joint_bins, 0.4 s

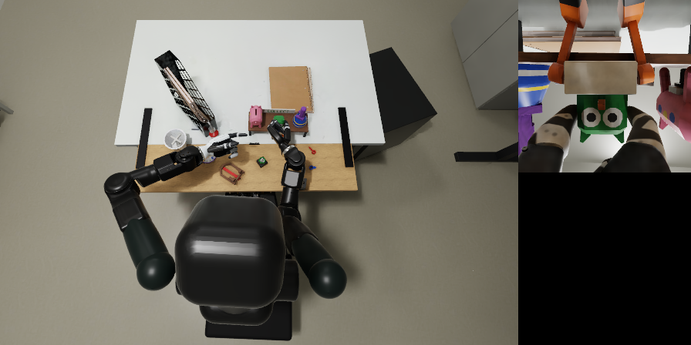R joints -39 10 -21 16 148 -13 -50, 617 -106 111, 98 0 -21, 0 100 -1, 46, tips 9 38 211, 15 97 203, -3 55 138, -25 64 135, -47 75 136. L joints -58 46 -69 -5 -88 6 11, 462 33 228, 17 -89 43, 70 -20 -69, 89, tips 2 22 171, 12 155 184, 25 88 133, 47 96 126, 69 107 120. Camera 31 -35 1120, 32 0 -95, 4 -100 1

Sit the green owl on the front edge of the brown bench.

128 128 128 128 129 129 128 206 131 113 126 130 135 128 128 128 128 128 128 128 128 128 128 121 133 112 148 185 121 93 255 128 128 128 128 128 128 128 128 128 128 128 128 128 128 128
